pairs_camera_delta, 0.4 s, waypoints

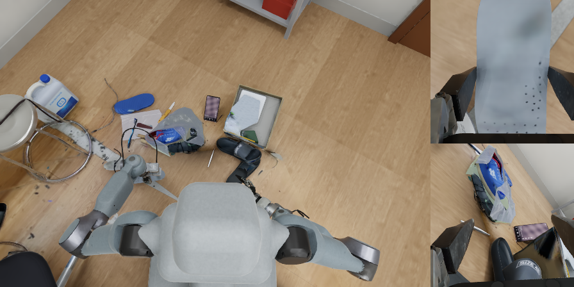R 95 190 1283, -72 -56 41, 25 -76 -60, 80. L -357 176 1416, 1 26 97, 4 96 -26, 69. Camera 1496, 1 -30 -95

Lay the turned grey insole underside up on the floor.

R: position x=+95 y=+2 z=+14 rotation rx=-33.4 ry=-10.2 rz=+20.7 grip=+15 | L: position x=-21 y=+5 z=+78 rotation rx=-2.5 ry=-1.5 rz=-1.2 grip=-15
